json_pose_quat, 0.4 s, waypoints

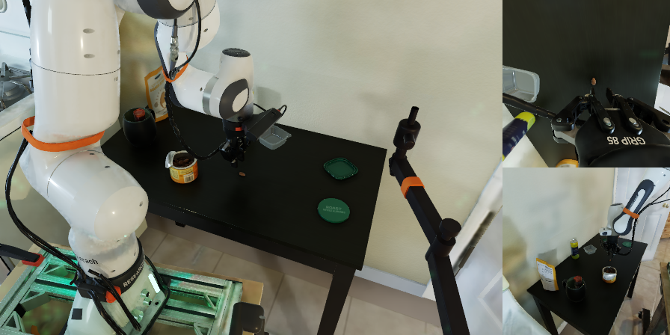R 459 -140 61, 0 0 -100, -93 37 0, 34. Camera -369 -355 792, 73 15 -66, 21 -98 1
{"arm": {"position": [0.459, -0.140, 0.061], "rotation": [0.001, 0.561, -0.828, 0.002], "gripper": 0.034}}

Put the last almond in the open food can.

{"arm": {"position": [0.464, -0.153, 0.045], "rotation": [0.002, 0.593, -0.805, 0.000]}}
